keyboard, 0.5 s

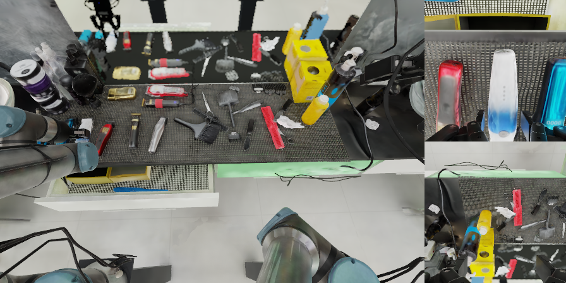R 358 326 328, -1 87 50, -100 1 -3, 88. L -488 705 411, -1 91 41, -100 0 -3, 52. Camera 747, 1 87 48, 100 -1 0

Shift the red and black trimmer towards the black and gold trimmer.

L> d69 r32 w11 k21 e10 j1
